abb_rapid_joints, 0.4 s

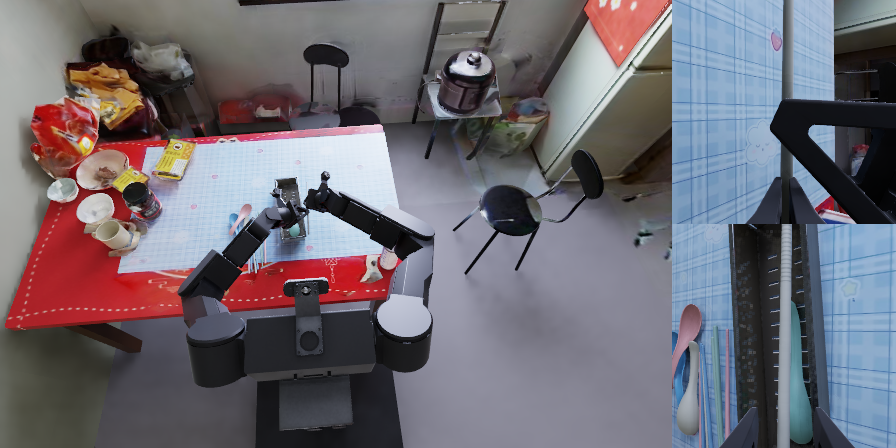R joints -61 18 71 -77 -110 -42 29, 573 4 125, 43 52 -74, 0 -82 -58, 27. L joints 42 -23 -49 84 105 29 -34, 537 15 124, 42 -75 -51, -2 -57 82, 3. Camera -181 -47 1259, 50 -3 -87, -8 -100 -1
T_ROB_R: MoveAbsJ [-60.7,17.9,71.0,-76.8,-109.9,-42.2,28.5], vmax, fine, tool0;
T_ROB_R: g_MoveTo 27.0;
T_ROB_L: MoveAbsJ [41.9,-22.7,-49.1,84.2,104.7,29.2,-33.7], vmax, fine, tool0;
T_ROB_L: g_MoveTo 3.3;

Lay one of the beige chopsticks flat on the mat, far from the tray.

T_ROB_R: MoveAbsJ [-60.6,17.7,71.1,-76.2,-109.9,-42.0,28.5], vmax, fine, tool0;
T_ROB_R: g_MoveTo 0.0;
T_ROB_L: g_MoveTo 0.0;
